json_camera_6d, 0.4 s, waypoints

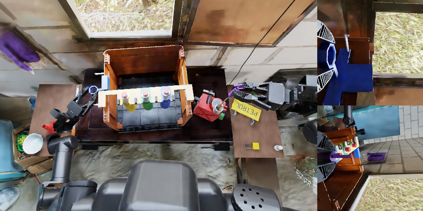R 279 -54 627, -95 -19 24, 27 -90 34, 16. L -339 -72 898, 64 -76 6, 76 62 -18, 45. Camera 1049, -1 -28 -96
{"right": {"position": [0.279, -0.054, 0.627], "rotation": [-0.154, -0.388, -0.909, 0.268, -0.902, 0.339], "gripper": 0.016}, "left": {"position": [-0.339, -0.072, 0.898], "rotation": [-0.106, -0.160, -0.981, 0.759, 0.624, -0.184], "gripper": 0.045}}

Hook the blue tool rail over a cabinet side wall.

{"right": {"position": [0.197, -0.006, 0.619], "rotation": [-0.203, -0.496, -0.844, 0.229, -0.862, 0.452], "gripper": 0.000}, "left": {"position": [-0.346, -0.062, 0.897], "rotation": [-0.104, -0.164, -0.981, 0.759, 0.624, -0.185], "gripper": 0.065}}
